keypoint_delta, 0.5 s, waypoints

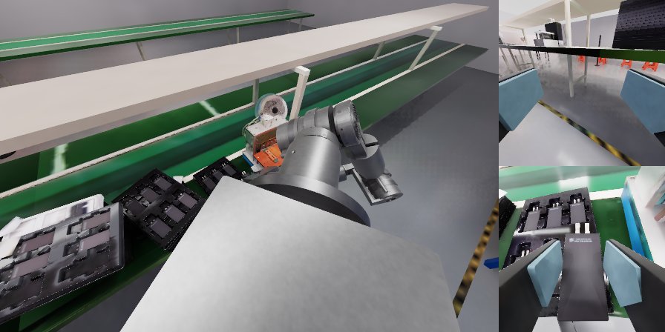R 9 685 512, -51 69 52, 78 13 61, 41. L -447 808 -306, -92 2 39, 39 -1 92, 82. Base. Head -67 50. Camera 784, 1 76 65, 100 -1 0

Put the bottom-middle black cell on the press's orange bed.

R567409555494483512484484506 L500500500500499500500499500 B500500500 E501500
